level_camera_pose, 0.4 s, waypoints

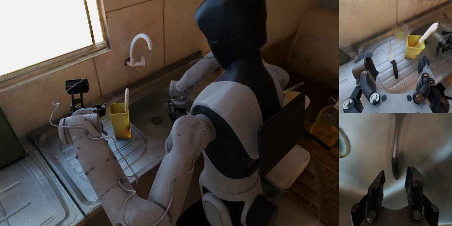R 51 958 1002, 0 100 0, 99 0 -14, 46. L -291 586 703, -20 42 88, 97 0 22, 93. Camera 1000, 0 65 76, 100 0 0
R513739501500600500599500486046 L427647426480542588597500522093

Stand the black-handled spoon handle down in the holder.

R513746500499600499600501491041 L427647426480542588597500522094
